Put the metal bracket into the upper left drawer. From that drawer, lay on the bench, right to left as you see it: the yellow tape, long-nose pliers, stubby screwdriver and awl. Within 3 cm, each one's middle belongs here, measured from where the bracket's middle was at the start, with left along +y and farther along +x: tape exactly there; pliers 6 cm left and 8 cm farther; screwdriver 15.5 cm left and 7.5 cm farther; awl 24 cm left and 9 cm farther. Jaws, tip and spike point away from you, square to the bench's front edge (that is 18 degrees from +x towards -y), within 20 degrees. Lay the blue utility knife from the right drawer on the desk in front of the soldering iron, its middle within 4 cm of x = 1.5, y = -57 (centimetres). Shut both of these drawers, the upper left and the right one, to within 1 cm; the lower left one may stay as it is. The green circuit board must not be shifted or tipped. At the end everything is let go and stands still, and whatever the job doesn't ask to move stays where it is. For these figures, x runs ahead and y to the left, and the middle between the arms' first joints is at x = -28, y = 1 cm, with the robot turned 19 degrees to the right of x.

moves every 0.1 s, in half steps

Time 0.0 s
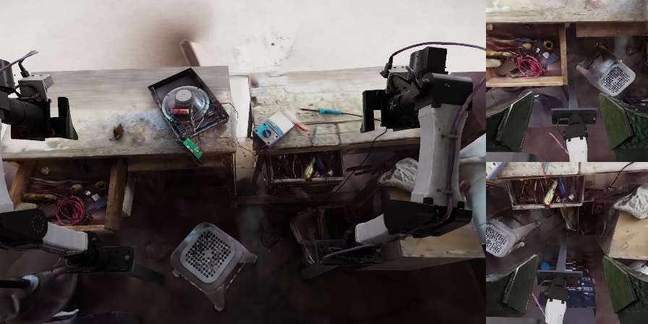C562 R597659363497589546600500507087 L377659352499589546600499503087

L486512500500492500500
L472524501500484500500
L451540501501472502490
L435542501507460503490
L440530503509462504494
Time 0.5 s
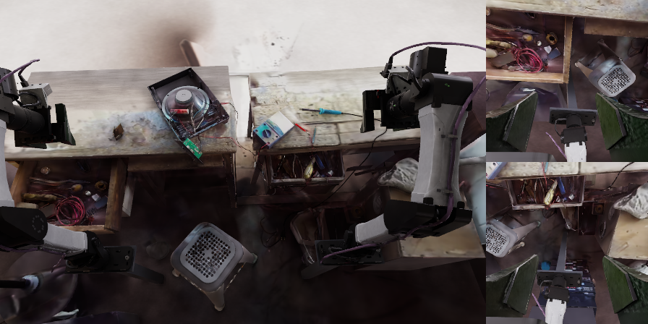C562 R597659363497589546600500507087 L371668352495592540599498515077

L438526507515460505493
L433528510515458505493
L438526507513462506495
L434528509513460506493
L432530508513458506493
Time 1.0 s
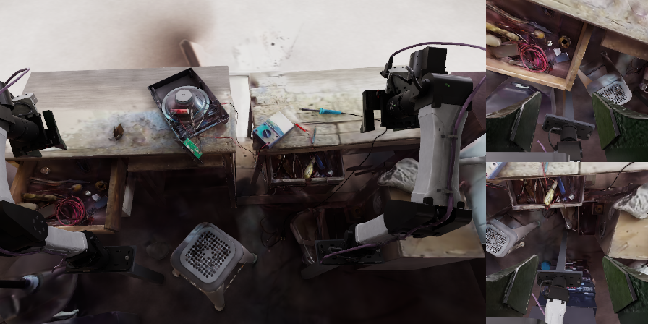C562 R597659363497589546600500507087 L360678352485591539593499537066

L438526507512460507500
L433528507512458507493
L430532509512456507493
L433532507510460505495
L429540507508458505492
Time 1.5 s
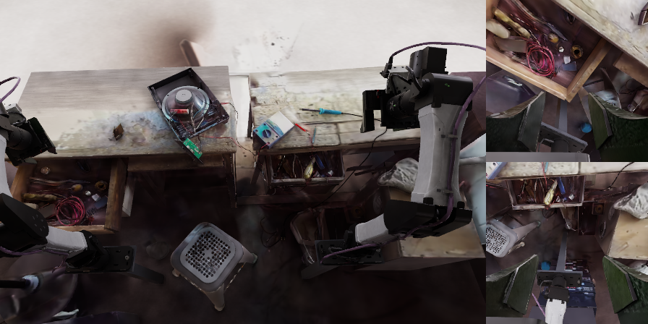C562 R597659363497588546600500507087 L349685351474589537581499558056

L425548510506456506493
L432548508505460504500
L429550507505456504493
L424548508506454506493
L429544507506458506500
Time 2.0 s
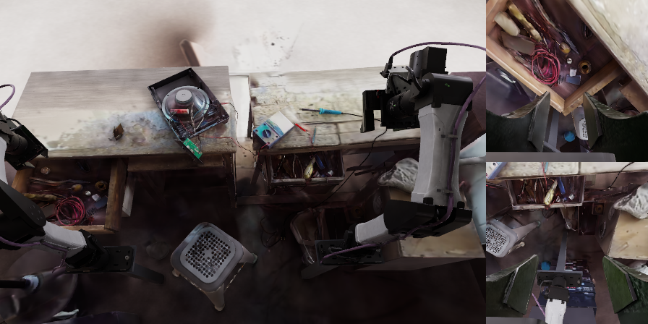C562 R597659363497588546600500507087 L338695352465589530566500576044

L427550504505456504493
L424552503505454504493
L431546504505458504495
L429552500503456505493
L426552500503454505493
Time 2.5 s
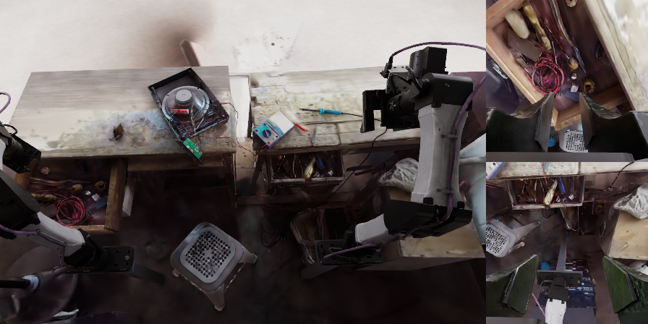C562 R597659363497588546600500507087 L326705353459589522546500589033

L432548498503458505500
L431554499503456505493
L429554500504456507493
L436548503504460507495
L443554503505460508500
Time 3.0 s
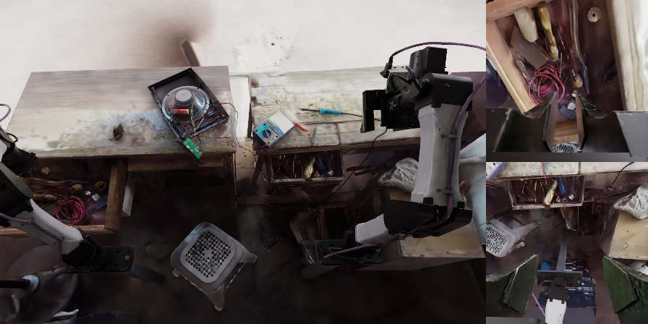C562 R597659363497588546600500507087 L317718352456589510525501597024

L449558506506460510500
L454562506506462510500
L465578501504464507500
L475586495502466506500
L481584493500470504500
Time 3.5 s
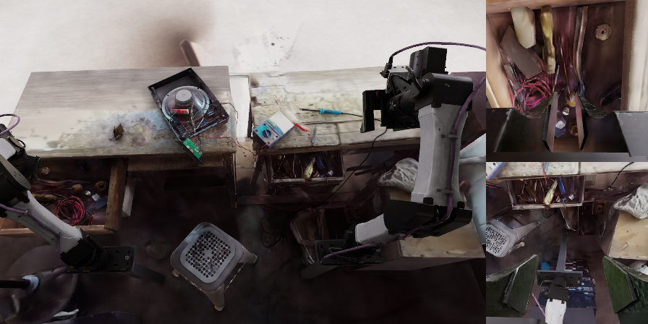C562 R597659363497588546600500507087 L312731353452588504507500600023

L485566495500474504500
L485554498502478506500
L487544499502480506500
L491544496500482504500
L496542493499486503500
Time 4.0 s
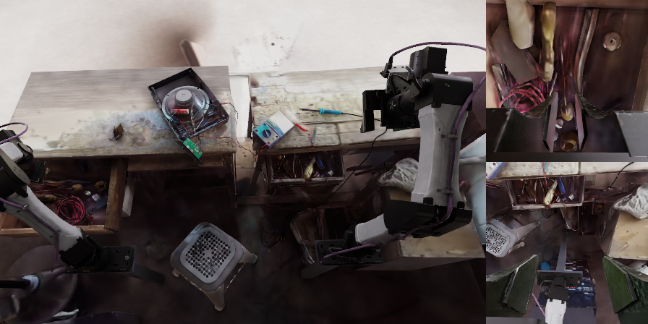C562 R597659363497588546600500507087 L311740354451587500497498600023

L497538492499488503500
L497534492497488502500
L496532493497488502500
L496532493497490502500
L496528493497490502500
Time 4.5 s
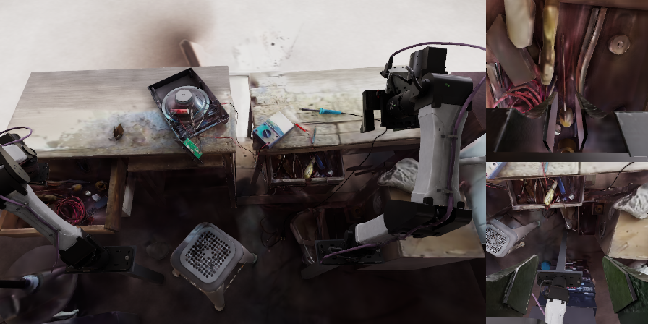C562 R597659363497588546600500507087 L310745353451587498492498600023

L496522493498492504500
L497518492497492502500
L498516494497494502500
L500516493496494500500
L502516492496496500500
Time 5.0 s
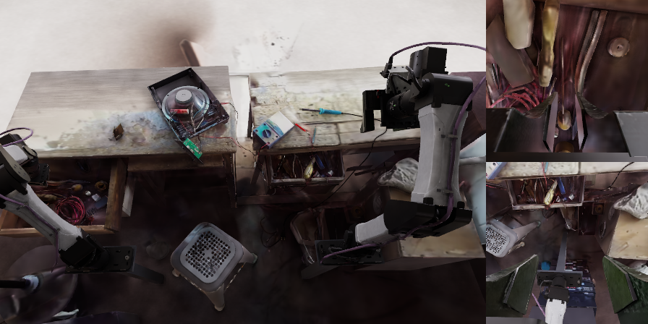C562 R597659363497588546600500507087 L310746353450587498490497599023

L502514492496496500500
L500510493
L501508494
L501504497
hold
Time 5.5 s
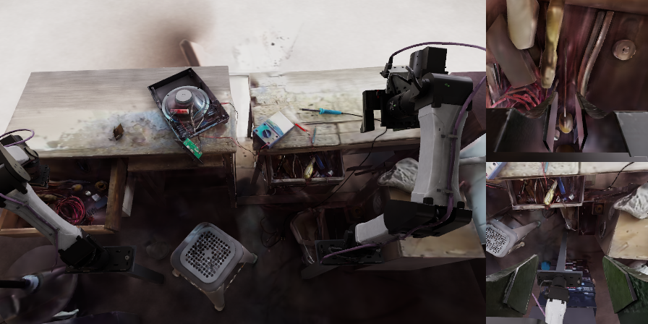C562 R597659363497588546600500507087 L310747353450587495489499599023

hold
hold
L503526501
L503548501498500497500
L503552501
L503532501
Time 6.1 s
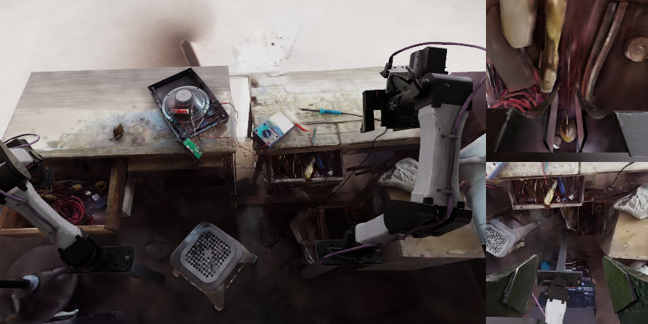C562 R597659363497588546600500507087 L311754352452587493488502599023

L496504505
L494492509
L495492508
L496508505
L498520504500500500500
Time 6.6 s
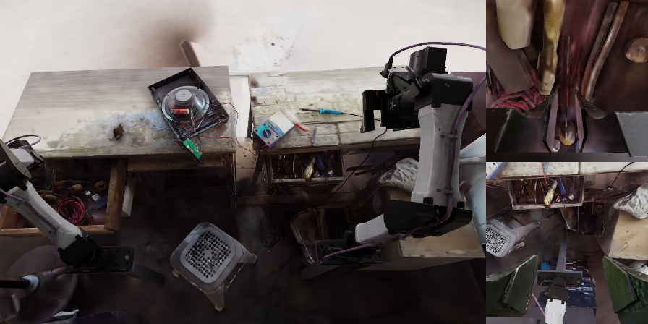C562 R597659363497588546600500507087 L310755352451587494488501599023

L498524504
L501528502
L498522504
L494516506
L496512505
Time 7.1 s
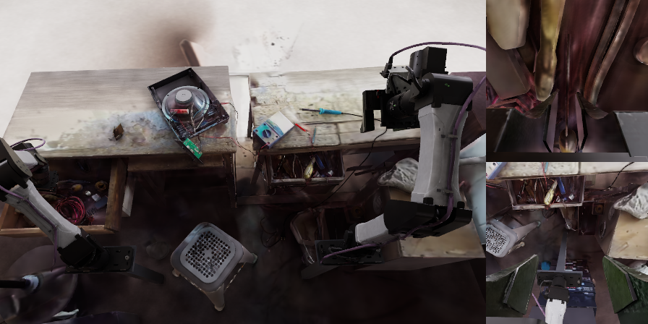C562 R597659363497588546600500507087 L311760352452588493488502599023

L496510505
L498512504
L498510501500502500477
L498506501500502500477
L498502501500500500487
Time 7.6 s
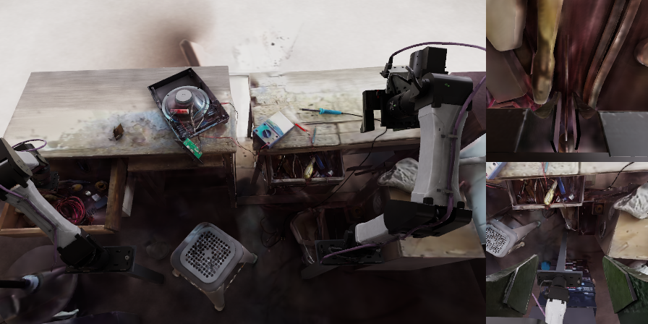C562 R597659363497588546600500507087 L310762352452587493488501599014

L498502501500500500488
L498504501500500500488
L500498500
L498492501
L498492501
L498494501
L498494501
L498494501
L498494501
L498494501
L498494501
L498494501
L498494501
L498494501
L498494501
L500494500
L498494501
L500468500
L500444500
L498396501502502499490
L496348505503504501490
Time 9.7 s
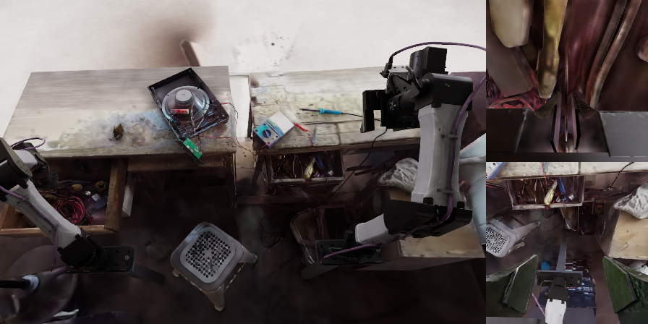C562 R597659363497588546600500507087 L311759351453588492489503599014

L492314510504518502490
L490354511504518502490
L501364502501530497490
L514376496495542492490
L516356495495552492490
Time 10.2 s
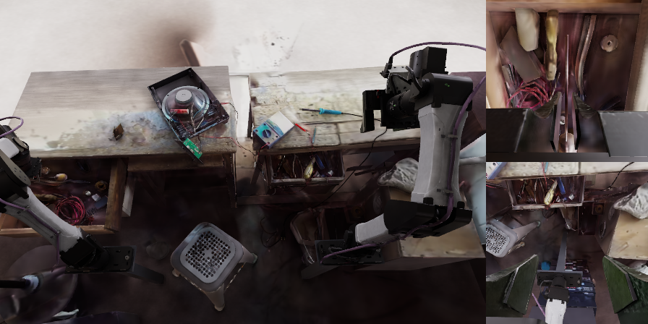C562 R597659363497588546600500507087 L310734354450587498498502600014

L507360500500546496490
L500378500503538498490
L506426494501526494490
L508460490498518494490
L509472492501514494490
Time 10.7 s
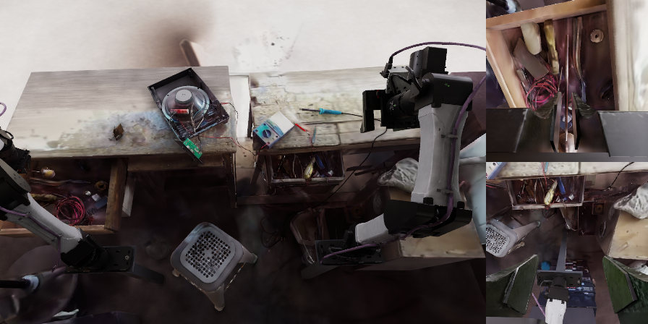C562 R597659363497588546600500507087 L310718354451587506517503598014

L503468498503510498490
L500468500504508500490
L499468498504506500490
L496468500506504501490
L495470503507504503490
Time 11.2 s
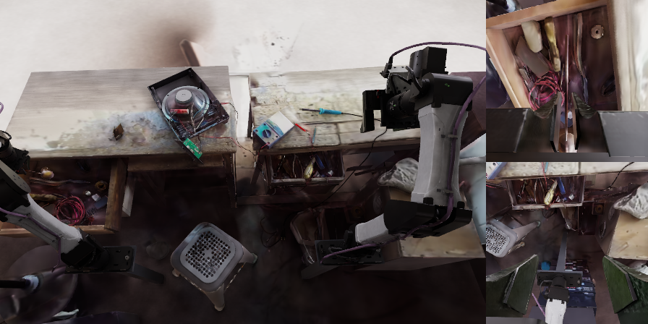C562 R597659363497589546600500507087 L310716353453588508520503598014

L496480505
L499494503
hold
L500506500
L500506500
L500504500
L500504500
L500504500
L500504500
L500504500
L500504500
L502504506500502500490
L502504511500504500490
L511504536499520498490
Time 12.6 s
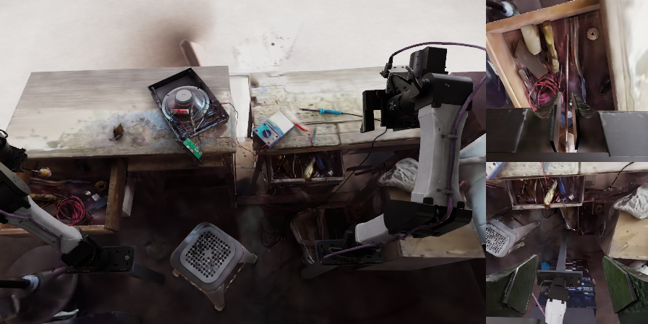C562 R597659363497589546600500507087 L310714354452587510522501598014

L520504561500536500490
L524506582500548500490
L534516594498554497490
L533522600498558497490
L531522597498558497490
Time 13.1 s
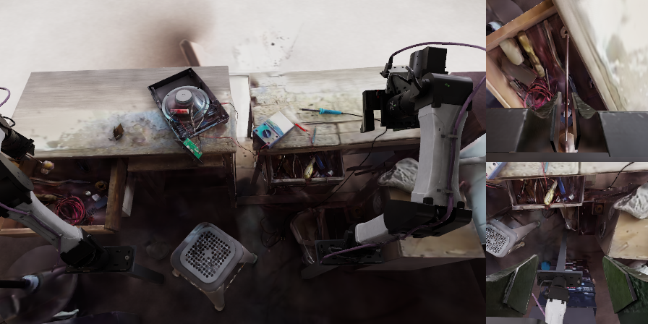C562 R597659363497589546600500507087 L314712367456587523547500588014

L530520592499558498490
L531518594497558499490
L536520593497558499490
L538520592496560498490
L542524587495560496490
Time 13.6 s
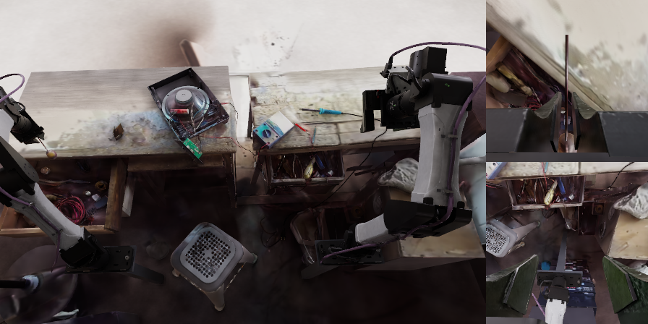C562 R597659363497589546600500507087 L318711384465586537573501568014

L542528585495560496490
L545530582494560494490
L549532580492560495490
L550532582491560494490
L552534578491560494490
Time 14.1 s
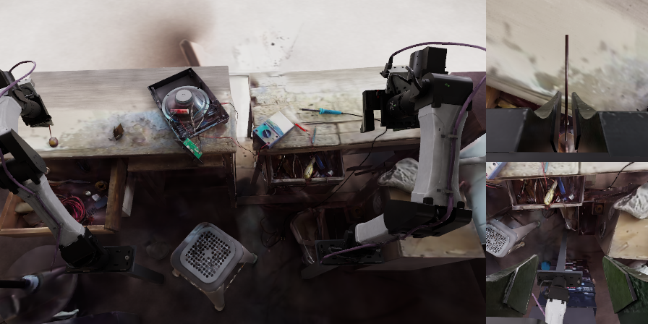C562 R597659363497589546600500507087 L322710402478585548592501540014

L553550575492560495490
L556568569492558495490
L552584555492548495490
L547592544495540496490
L538572526495526496490
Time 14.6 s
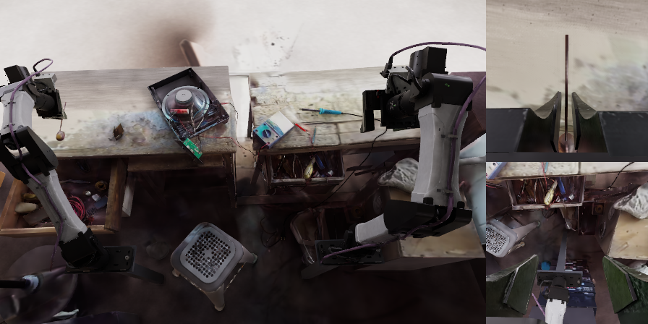C562 R597659363497588546600500507087 L328717413491586551599502514014

L526550519498518497490
L518540517501512497490
L517540515501510497490
L517540515501508497490
L516542514500506496490
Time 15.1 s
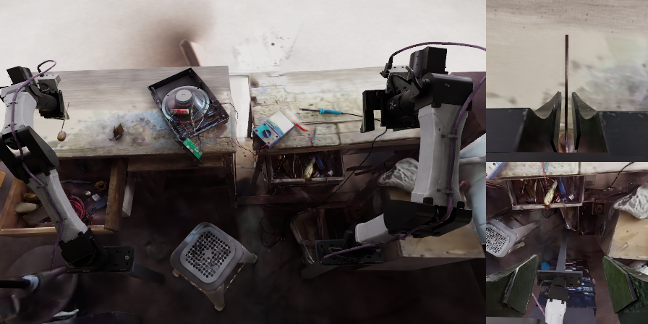C562 R597659363497588546600500507087 L328719414493585552599503510014

L514558515497506495490
L510566512494504494490
L507564507492502495490
L502534506
L498512511
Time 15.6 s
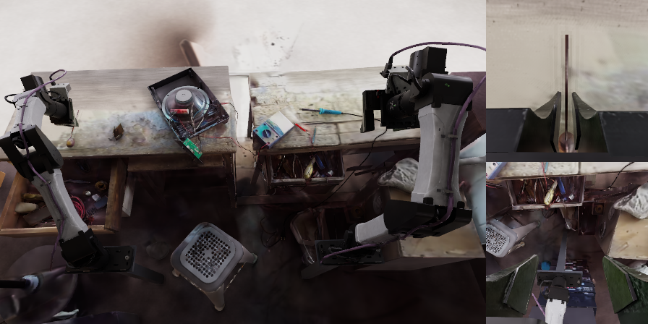C562 R597659363497588546600500507087 L331731414497588547600499508014

L494506513503500501490
L496510512
L496506509500500500523
L499504506500500500523
L499504503500500500520
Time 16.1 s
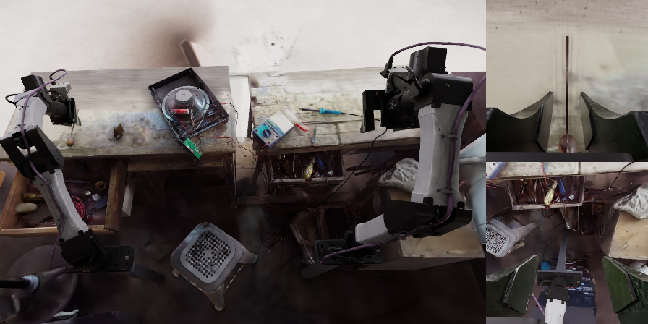C562 R597659363497588546600500507087 L330732415497588548600500508035

L501498502
L499484503503500501500
L499474506504500502500
L499474506
L499474506
L499474506
L499474506
L499474506
L499474506
L499476506
L499480503
L502484499
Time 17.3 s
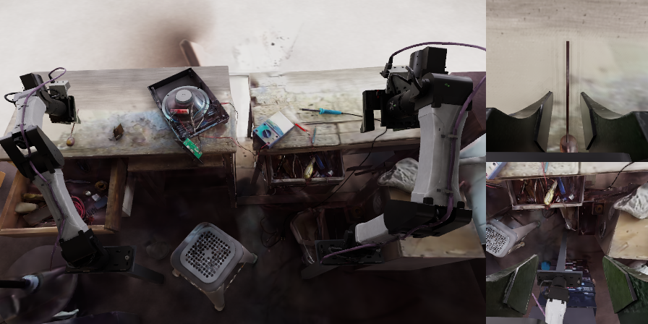C562 R597659363497589546600500507087 L330730417496587550600500507036

L502490496
L501490494
L501490494
L500490496
L501490497
L499490498
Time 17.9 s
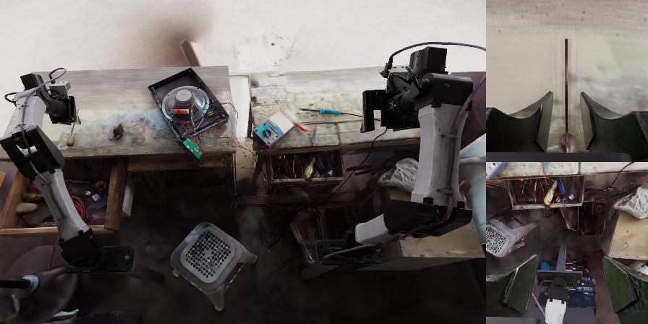C562 R597659363497589546600500507087 L330730416497587549600500507036

L497490499
L498490501
L498492501
hold
hold
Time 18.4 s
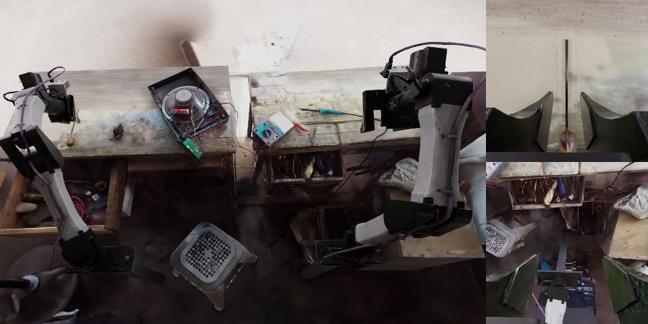C562 R597659363497589546600500507087 L330729416496587549600500507036

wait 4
L498480501504500502500
L497458502509500504500
L496414505517500508519
L493380507522500512519
L490390488520510513517
L487420465514520515506
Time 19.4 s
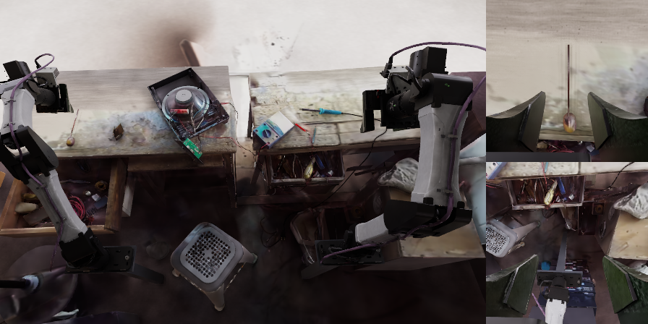C562 R597659363497589546600500507087 L330709415492581558600505505058

L489472438502530515500
L483506428498538515500
L473522439497534514500
L471518440498536515500
L476512440502540518500
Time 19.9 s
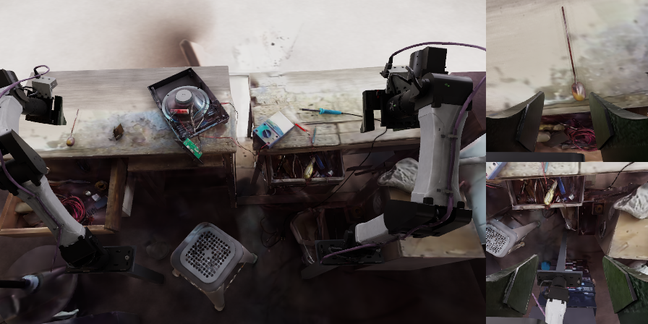C562 R597659363497589546600500507087 L330708400498584554598512486060

L484508446502538515500
L481502441502540515500
L479504437502542518500
L484512441500538514500
L484514434499538513500
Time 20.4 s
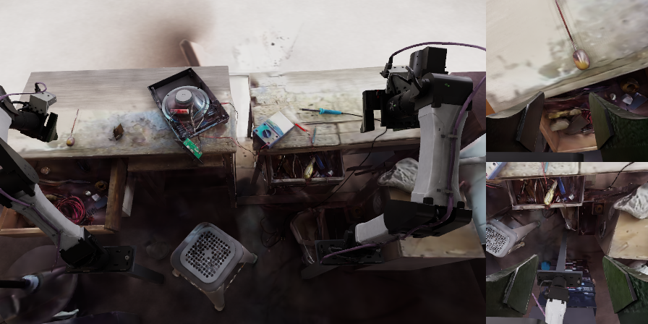C562 R597659363497589546600500507087 L327707386501585552591520464060

L488516429497542514500
L492520432495538510500
L494520423492538510500
L495522418492542510500
L501526423490538506500
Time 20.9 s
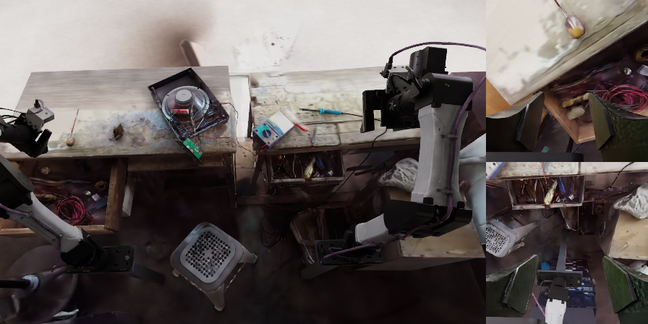C562 R597659363497589546600500507087 L324707373503587549579528445060

L501524416490538506500
L502524413490542506500
L506526420489538505500
L504532417490540506500
L506542416488544508500
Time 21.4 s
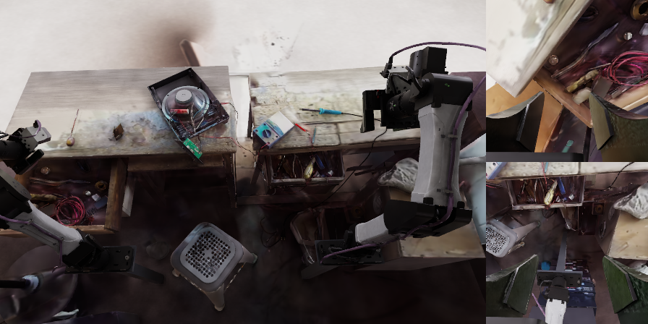C562 R597659363497589546600500507087 L322708358505590544563532429060

L504570429487544506500
L501590450487542506500
L501604483490534504500
L494614506492526503500
L483622518493520504500
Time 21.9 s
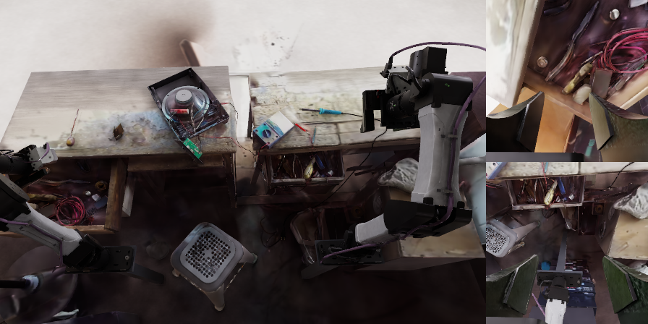C562 R597659363497589546600500507087 L322719352509592538545531416060

L487606513492514503500
L490606511492512503500
L492604517492512503500
L496612517491512501500
L501606509490510499500
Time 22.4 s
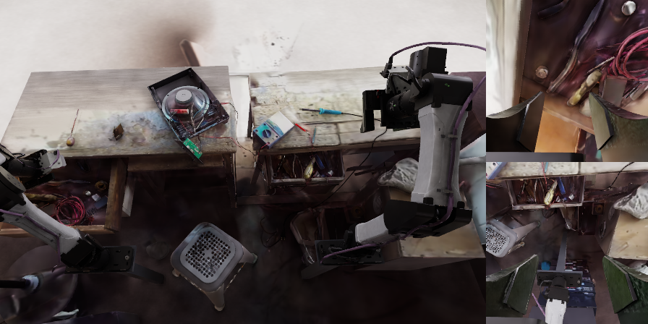C562 R597659363497589546600500507087 L319733356509593537538531413060

L502594503490508499500
L501584502493508500500
L503582501492506498500
L505578497492506498500
L508574495491506496500
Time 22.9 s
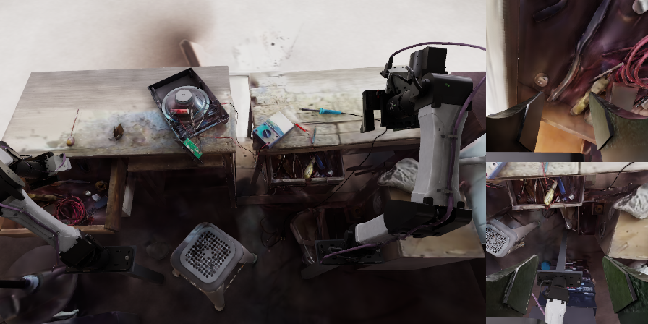C562 R597659363497589546600500507087 L317740359508593537534532412060

L509568492491504496500
L511568491490504495500
L511568491491504496500
L511568491491504496500
L510562489491504496500
